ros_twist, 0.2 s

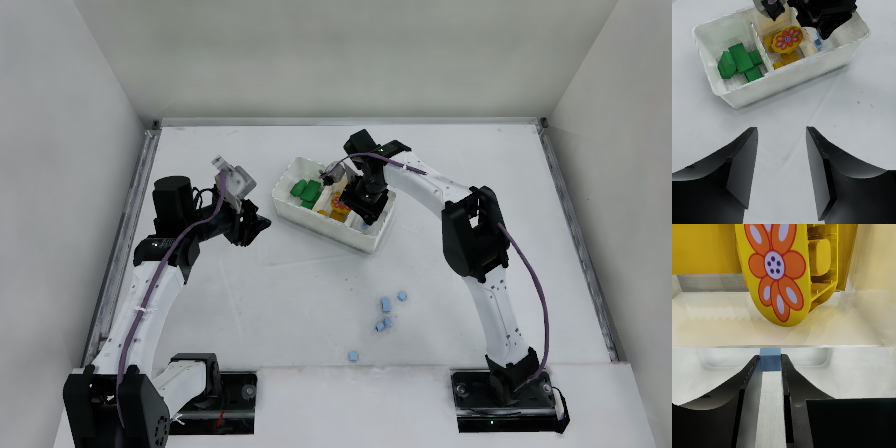R 404 -44 43, 11 24 -96, 90 -43 0, 14. L 305 193 217, 61 -71 -36, -75 -66 2, 41. Camera -173 42 969, 52 -1 -86, -1 -100 0

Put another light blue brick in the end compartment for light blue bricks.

right_twist: {linear: {x: 0.000, y: 0.000, z: 0.000}, angular: {x: 0.00, y: 0.00, z: 0.02}}
right_gripper: {position: 0.044}
left_twist: {linear: {x: 0.000, y: 0.000, z: 0.000}, angular: {x: 0.00, y: 0.00, z: 0.00}}
left_gripper: {position: 0.040}
